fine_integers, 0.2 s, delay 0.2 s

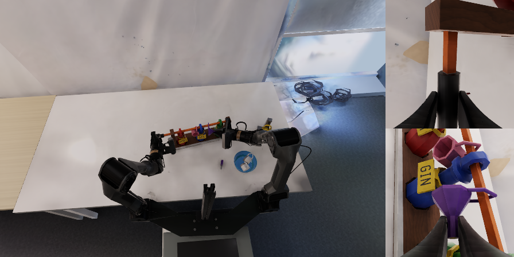R 352 -97 100, 49 76 -42, 65 0 76, 10. L 323 208 124, 90 2 -43, -42 -8 -90, 20. Camera -183 39 1031, 52 -1 -86, -6 -100 -3
35189,-9700,9973,-14410,-22101,-16878,1048,32289,20804,12432,-16039,14577,-9930,2032

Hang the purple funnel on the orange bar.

35189,-9700,9973,-14410,-22101,-16878,494,32778,18658,12478,-16029,14700,-10132,0
